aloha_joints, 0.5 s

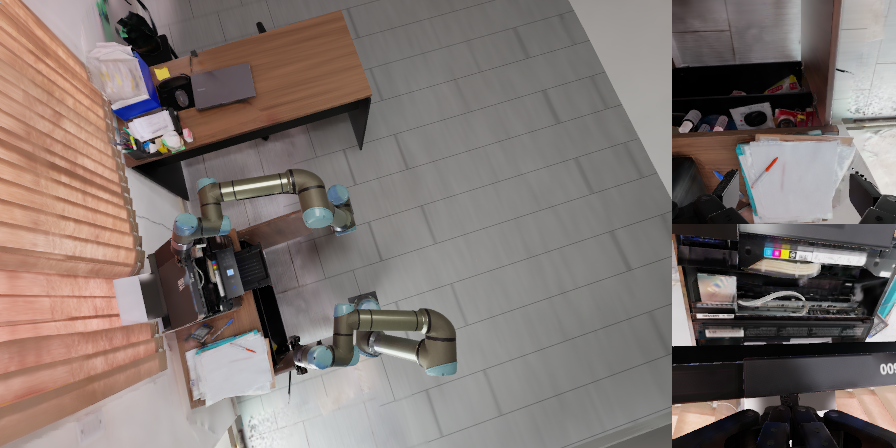R joints 89 -73 62 -111 -75 -3, 737 -117 364, 52 25 -82, -18 97 18, 0. L joints 73 -126 113 -103 -82 -14, 375 372 290, 46 3 -89, -1 100 3, 88. Camera 129 156 1727, -5 -19 -98, -97 25 0
[1.276, -2.202, 1.969, -1.804, -1.424, -0.247, 1.00, 1.547, -1.270, 1.078, -1.946, -1.316, -0.055, 0.00]

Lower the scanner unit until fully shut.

[1.276, -2.202, 1.969, -1.804, -1.424, -0.247, 1.00, 1.542, -1.337, 1.231, -2.032, -1.313, -0.059, 0.00]
